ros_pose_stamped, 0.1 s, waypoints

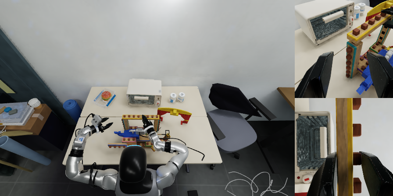R 377 -30 217, 90 43 1, -1 0 100, 27. L 327 185 262, 65 -69 -31, -73 -69 0, 43. Camera -111 -44 1030, 63 -2 -78, -2 -100 1
right_pose: {position: {x: 0.3768, y: -0.0302, z: 0.2174}, orientation: {x: 0.376, y: 0.595, z: 0.599, w: 0.382}}
right_gripper: {position: 0.0269}
left_pose: {position: {x: 0.3265, y: 0.1850, z: 0.2618}, orientation: {x: 0.744, y: -0.321, z: 0.538, w: 0.234}}
left_gripper: {position: 0.0426}

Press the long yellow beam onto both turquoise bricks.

right_pose: {position: {x: 0.3770, y: -0.0301, z: 0.2143}, orientation: {x: 0.377, y: 0.596, z: 0.600, w: 0.378}}
right_gripper: {position: 0.0126}
left_pose: {position: {x: 0.3265, y: 0.1854, z: 0.2617}, orientation: {x: 0.743, y: -0.325, z: 0.536, w: 0.235}}
left_gripper: {position: 0.0440}
